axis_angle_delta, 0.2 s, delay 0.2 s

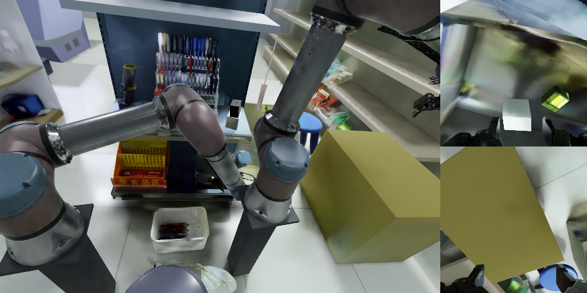R 97 -925 252, 36 -31 -88, 61 79 -3, 87. L 470 -307 -330, 57 11 -82, -26 96 -5, 56. Camera -339 5 566, 73 -25 -64, -23 -97 12

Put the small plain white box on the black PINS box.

right position: 0.0 0.0 0.0; gripper: 8.7
left position: 2.2 0.0 -3.1; rotation: 1.00 -0.01 0.00 3.1; gripper: 5.2
